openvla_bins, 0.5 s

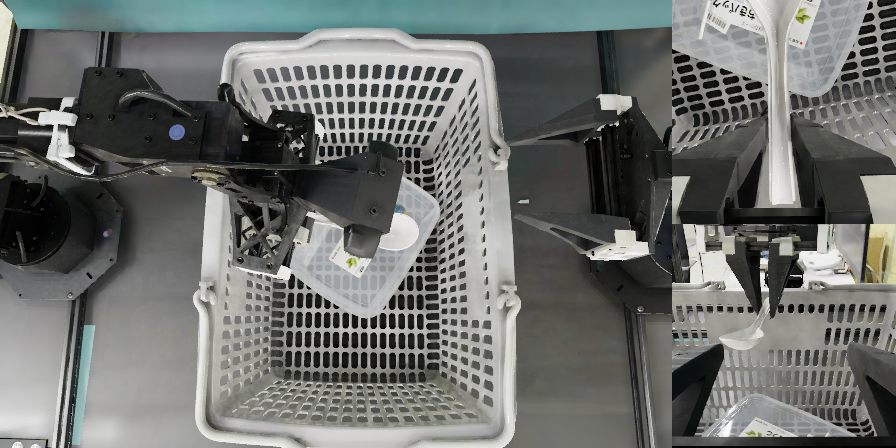R 185 -45 478, -100 -3 0, 3 -97 23, 65. L -32 -9 551, 24 23 94, -22 96 -17, 10. Camera 795, -3 -24 -97

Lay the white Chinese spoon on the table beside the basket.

105 123 124 122 165 122 253 84 133 105 124 130 115 0
